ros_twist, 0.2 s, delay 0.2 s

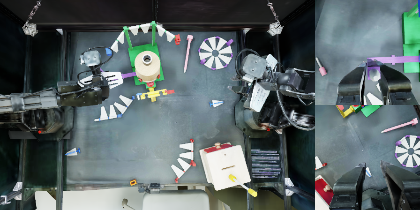R 95 -244 301, 22 47 -85, 91 -41 1, 24. L 167 202 127, 52 12 -84, 21 -98 -1, 10. Camera -20 6 857, 9 -2 -100, -1 -100 2

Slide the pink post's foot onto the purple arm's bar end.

right_twist: {linear: {x: 0.000, y: 0.000, z: 0.000}, angular: {x: 0.00, y: 0.00, z: 0.00}}
right_gripper: {position: 0.024}
left_twist: {linear: {x: 0.008, y: -0.028, z: -0.002}, angular: {x: 0.00, y: 0.00, z: 0.00}}
left_gripper: {position: 0.000}
